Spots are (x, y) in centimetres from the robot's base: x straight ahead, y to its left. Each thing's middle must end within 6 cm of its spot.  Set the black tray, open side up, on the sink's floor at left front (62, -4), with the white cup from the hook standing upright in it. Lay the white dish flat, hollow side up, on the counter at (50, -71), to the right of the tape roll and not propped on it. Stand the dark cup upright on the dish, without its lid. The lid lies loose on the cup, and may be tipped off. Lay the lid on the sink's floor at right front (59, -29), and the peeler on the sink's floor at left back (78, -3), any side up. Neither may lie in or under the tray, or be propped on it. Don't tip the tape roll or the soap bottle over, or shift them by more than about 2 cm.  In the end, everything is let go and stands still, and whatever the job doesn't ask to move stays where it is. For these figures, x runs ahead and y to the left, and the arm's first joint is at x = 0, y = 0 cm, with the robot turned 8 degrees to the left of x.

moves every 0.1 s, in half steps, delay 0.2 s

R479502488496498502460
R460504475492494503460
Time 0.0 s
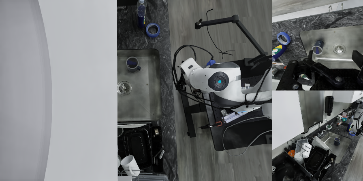C580 R552729313479593532482528406088e674623282

R420508437480488506460
R389512403469482509471
R367516377461478510481
R358520368459474512492
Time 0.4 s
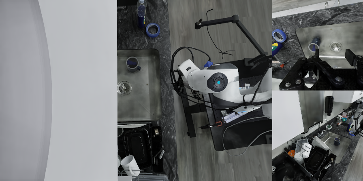C580 R545730305474593525485521403053e670623283

R356522366459474512500
R358524366459472512500
R358522366459472512500
R358520366459472514500
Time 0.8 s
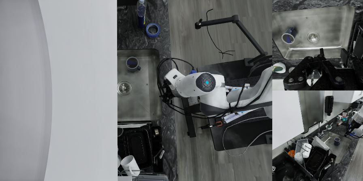C580 R527732284466594500496499400044e655623285

R364520370461472514500
R370520371463474515500
R392518387467476513500
R409514404471480513500
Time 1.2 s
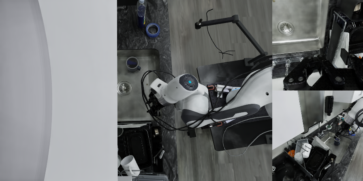C580 R510734264462589476510478403044e640627282

R440508433479484510500
R462504457485488507500
R478498480490492505500
R487494491492494503500
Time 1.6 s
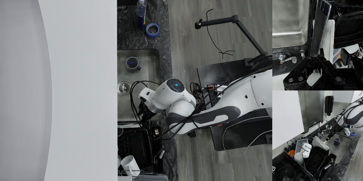C580 R500737251460584463519468407044e630630280

R492494497494496501500
R494494497494496501500
R496496496494496501500
R495496494496496500500
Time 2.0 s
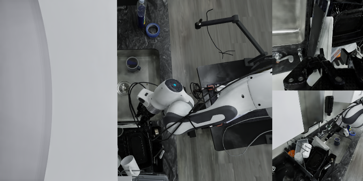C580 R499737251459583462520467408044e628631280

R496498496
R496498498
hold
hold
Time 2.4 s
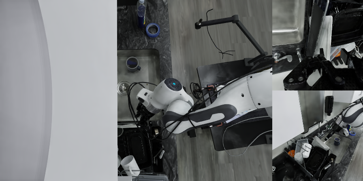C580 R499736250460582460521466408044e628631280

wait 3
R485512491
R468524483
R457542472498502500500
R451556466
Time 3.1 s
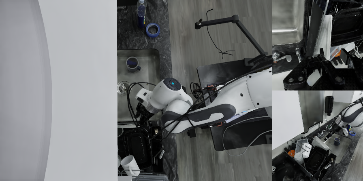C580 R498737249460582459522465409044e626632280

R455562470
R459560473
R466550481
R473538486
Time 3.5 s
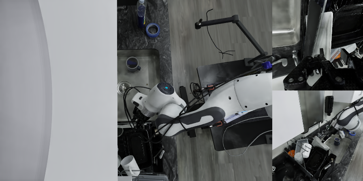C580 R493745244462582458521463410044e620636279

R481522494
R488510497
R492502501
R494498503
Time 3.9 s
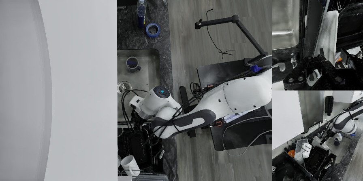C580 R491750242462582457521463410044e615639279

R494498503
R494498503
R498500502504502502460
R500500500502500500460
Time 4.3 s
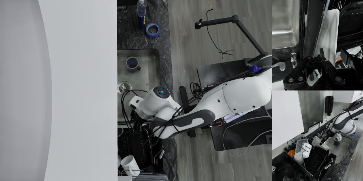C580 R490750243461582458521464409044e615639278

R502502500502500500460
R502502502502500500470
R502502502502500500480
R504502502502500498491
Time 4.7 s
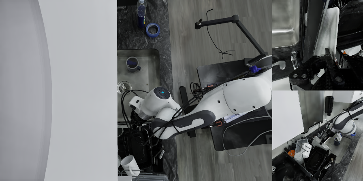C580 R490750243460582459521464409009e615639278

R504502500502500498491
R504502500500500498491
R504502500
R504502500
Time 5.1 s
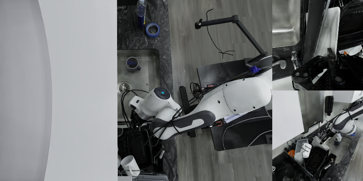C580 R490750243460582459521465409009e615639278

R504502500
R504502500
R504502500
R504502500
R504502500
R504502500
R504502500
R512466499
R518428500
R538382499
R554338497
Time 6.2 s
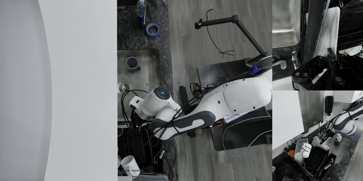C580 R490749243461583460520465409009e617638278

R568316496
R578310495
R584316495
R584326499
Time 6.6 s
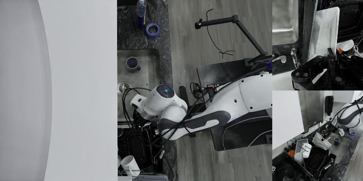C580 R496731242462583459520464409009e627632279

R581342503501500506491
R577352505501500506491
R568394522501500508491
R562430539499500508491
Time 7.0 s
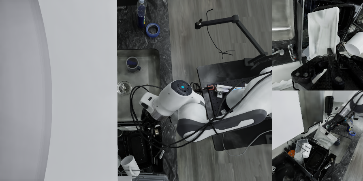C580 R506710242463583459520464409008e643626281

R546478586499500508491
R533510624499498508491
R520526653499496510491
R513528666497494512491
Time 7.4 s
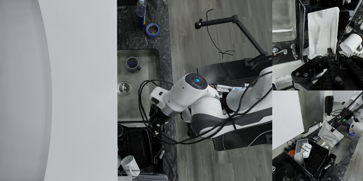C580 R514707250463584460518465408008e652624283

R509526664495494514491
R504522658495494516491
R500522655495494516491
R496526653495492516491
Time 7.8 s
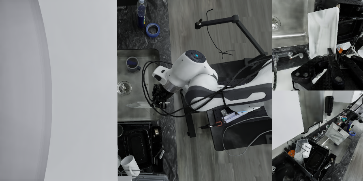C580 R518717277463584460519465408008e653624287

R488528656495492516492
R482530658498494518492
R474528661498494518492
R468526663498494518492
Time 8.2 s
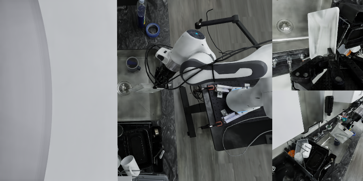C580 R522727301463583459520464409008e648624290

R465524666497494516492
R463526670499496516492
R465526670503502514492
R469526667505508512492
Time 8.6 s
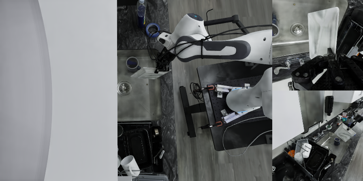C580 R525736324462583458521464409008e640627295

R474522661509518505492
R480518654512526501492
R487514650516538495492
R493512649521550488492
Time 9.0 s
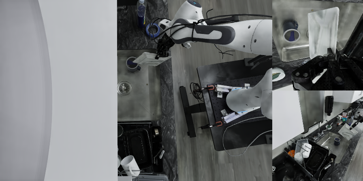C580 R527745347461585464512466407008e631631301

R501512648526560480492
R505510646530568475492
R507508644532572473492
R505508644534572473492
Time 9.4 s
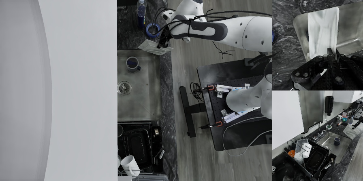C580 R532751368466592483481475405008e626634303

R505510644534572471492
R503512648534570471492
R499514649536562473492
R495516651538552473492
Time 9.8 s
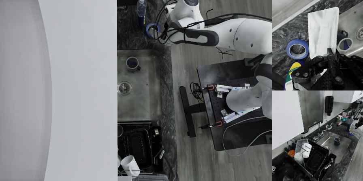C580 R539756385483598505445494417008e619639302

R491520645540536472492
R489522642542524472492
R484526634542506474492
R479526628542494474492
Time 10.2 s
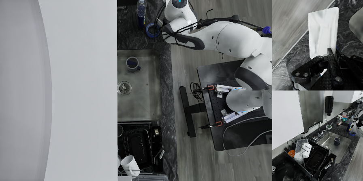C580 R544762404502597523427517434008e608648303

R473528623542476474492
R467528623542462474492
R461532620542444472492
R458534616540432472492
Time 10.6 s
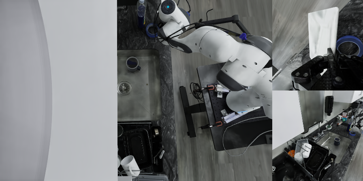C580 R546769419515590541434539436008e598661304

R458534614538422471492
R460534612535418469492
R461532606535416469492
R461532600534418471492
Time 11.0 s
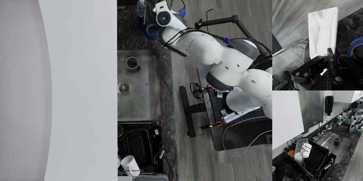C580 R544777433512579560463559429008e593672308

R465532583530428475492
R468530567524440480492
R470526547519458486492
R469522531513470493492
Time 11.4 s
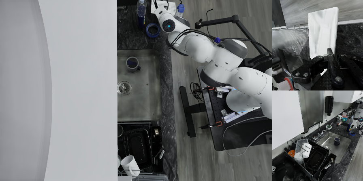C580 R545785443500570571495571430008e590682312

R466516521510478497492
R465510517508482499492
R469508513504486500492
R471506509502488500492
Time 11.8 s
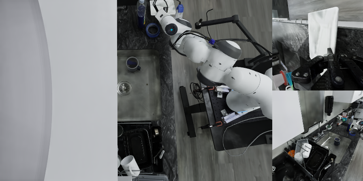C580 R545789446497567574503574433008e589689314

R472504506502490500492
R472504506502490500492
R474504506502490500540
R474504504502490500540
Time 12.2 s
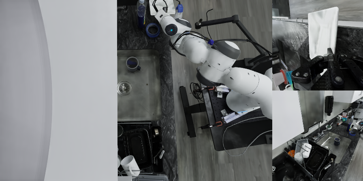C580 R544790447496566575504575434008e589690315

R476504504500490500540
R482498506500492502534
R491494507500496502525
R497492506498498502514
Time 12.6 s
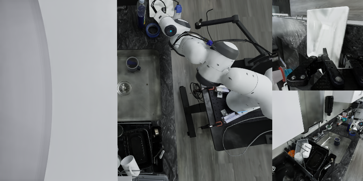C580 R541791446494566575507575435040e589692315

R500496502498500502505
hold
R501498494
R501498494
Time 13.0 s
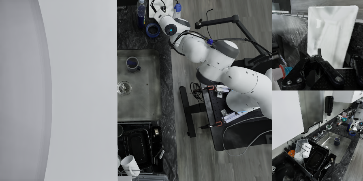C580 R541791448492565575507576435055e590692316

R501496494
R503496494
R504496496
R506498495
R508500495
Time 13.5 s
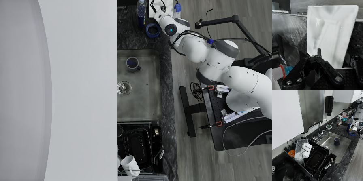C580 R540790448492566575507576435055e590692316

R508502497
R508502497
R506502497
R504500498
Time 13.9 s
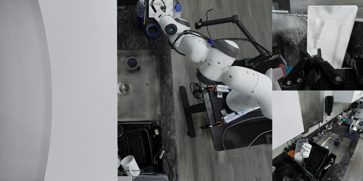C580 R541790447492566575506575434055e590691316

hold
hold
hold
hold
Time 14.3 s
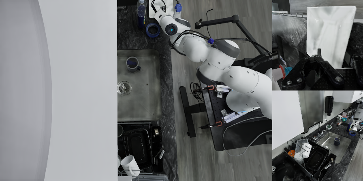C580 R541790447492566575506575434055e590689315

R499478486
R498456472
R495440446496504496500
R493432426491508495500
R487446399473518488500
R481464377456526484500
R465482357449510487533
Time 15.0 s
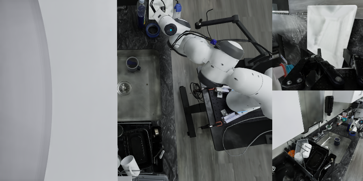C580 R539783439496569572505572431055e591681311

R448488350447490493533
R440494349452464502530
R444500350455450508519
R447506352457442512510
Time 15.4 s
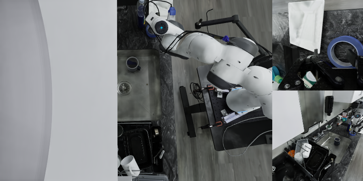C580 R529780415499585552511552415078e596666309

R443508355459440516500
R434518365461444516500
R429530376463448515500
R418550389465456511500
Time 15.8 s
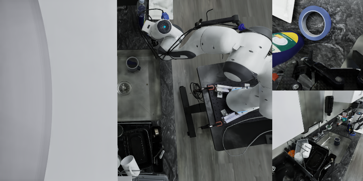C580 R517780390481594528537533413088e605657315

R413570399464460507500
R400592413464468503500
R385610426462472501500
R380624438464478499500
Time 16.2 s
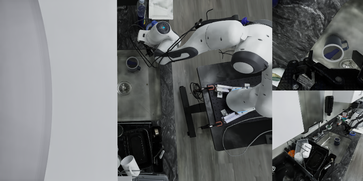C580 R504783368472596504558520421088e608659322

R379634447464480497500
R396630461470486497500
R413622474474492496500
R441604493482498498500
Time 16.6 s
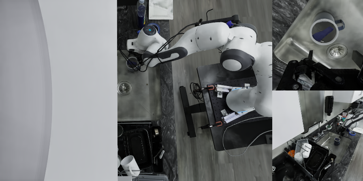C580 R488793352474595483571507430088e602673327

R464588503486502497500
R482568518492506497500
R494556525496508496500
R503548530497508494500
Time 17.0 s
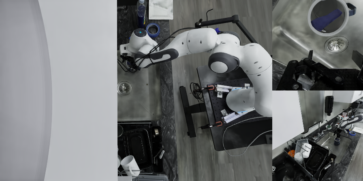C580 R480801346475593474575502434088e597687328

R507546530499508494500
R510548527499510494500
R510550527499510494500
R510548525499510494500
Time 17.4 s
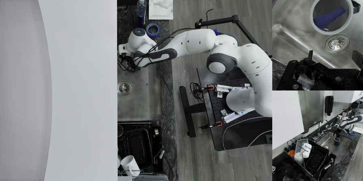C580 R479801347475593473575502434088e597690329

R508536521500508496500
R501520514502506496500
R499502506
R496492500
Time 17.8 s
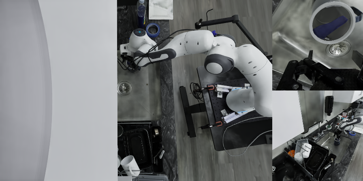C580 R481808350476593473573500432088e596694329

R498490498
R502494498
R508498501
R510500503
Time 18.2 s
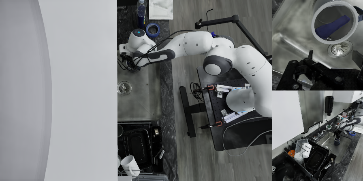C580 R479807349476593474573500431088e595695328

R508500501
R508498499
R506498497
R506498497
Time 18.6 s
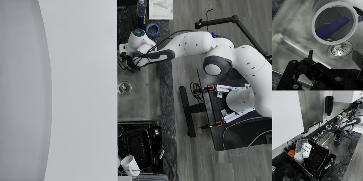C580 R479807350476594474573500431088e595695328

R506498497
R506498497
R506498497
R506498499
R504498502
R502498504
hold
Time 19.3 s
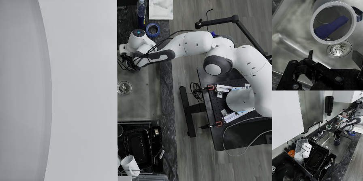C580 R480807349477594474573499431088e595694328

hold
hold
hold
hold
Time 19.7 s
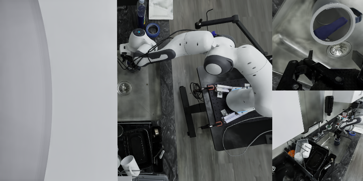C580 R481807350477594474573499432088e596694329

R496518498
R494534501
R492552501
R490568501
R486566505
R479560508501502506500
R475542508503502508500
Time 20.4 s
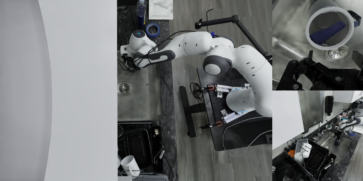C580 R483813349479594473573497432088e595697329

R479534508503500506500
R478526506
R478520506
R478516506
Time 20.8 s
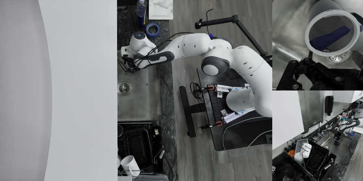C580 R482816349478594473572497431088e595700329

R478514506
R478512506
R481504510
R483496514
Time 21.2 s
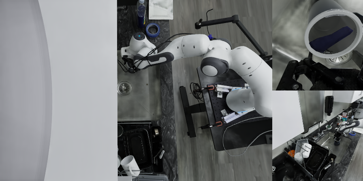C580 R482819348478594473573498431088e595702328

R489490513
R495490509
R500494504
hold
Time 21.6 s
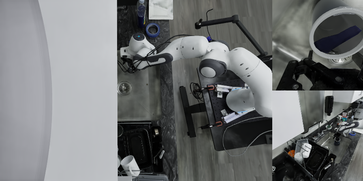C580 R479819350476594474573500431088e594705328

R506500497
R506500497
R506500497
R506500497
R506500497
R506500497
R504500498
R504500498
R504498498
R502498498
R502496498
R500496500
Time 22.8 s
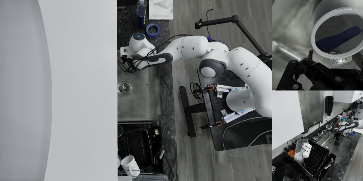C580 R480819350476594474573500431088e594704328

R500496500
R504496502
R509496505
R513496507
R515496511
R515498511
R515498513
R511498509
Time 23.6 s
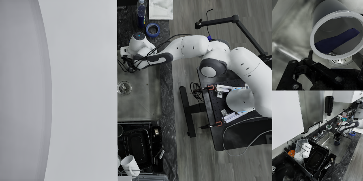C580 R481819351477594475573500431088e595703328

R507496505
R502496502
hold
hold
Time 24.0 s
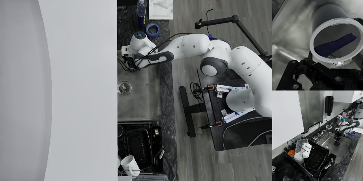C580 R482819352477594475573499431088e595702329

hold
R500498500498500502460
R500498500498500502460
R500492498498500502460
